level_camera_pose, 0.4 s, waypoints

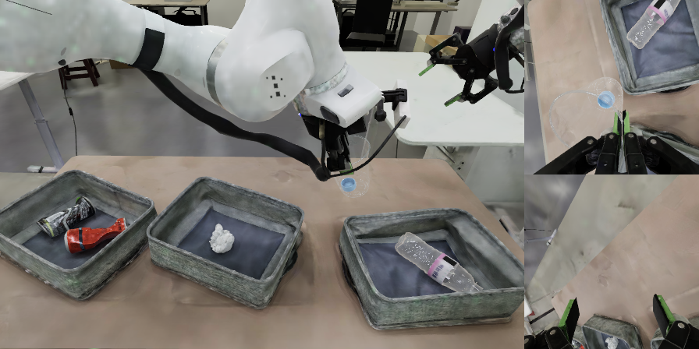R 403 265 710, -44 79 42, 63 61 -48, 87. L 157 327 473, 41 89 19, -15 27 -95, 4. Camera 553, 1 59 81, 100 -1 0
R601566428456579542563561452087 L539582368541589519485527405004

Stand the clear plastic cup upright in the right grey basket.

R629565426494592538592520466087 L557591347516597515465520409000
